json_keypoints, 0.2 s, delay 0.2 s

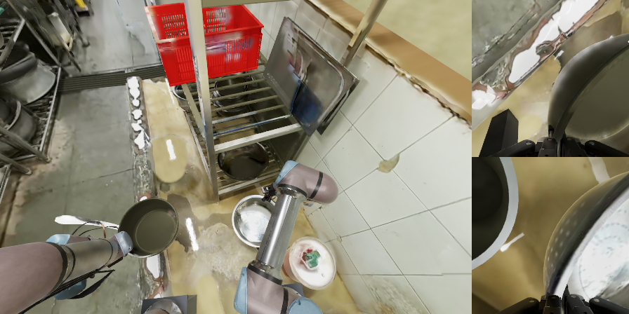R 573 -305 118, -17 41 -90, -91 29 31, 5. L 258 419 459, 1 -39 -92, 87 -46 20, 4. Camera 133 -9 1432, 53 -8 -85, -8 -100 4
{"right": {"points": [593.8, -354.3, 225.7, 584.3, -308.6, 114.5, 562.0, -301.5, 122.0]}, "left": {"points": [257.4, 465.7, 569.9, 268.9, 413.1, 461.9, 247.6, 424.2, 457.0]}}

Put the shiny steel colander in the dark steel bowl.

{"right": {"points": [595.0, -354.3, 246.1, 583.2, -308.0, 135.6, 564.9, -302.1, 141.9]}, "left": {"points": [257.3, 465.7, 570.0, 266.9, 414.2, 461.6, 249.6, 423.3, 457.6]}}
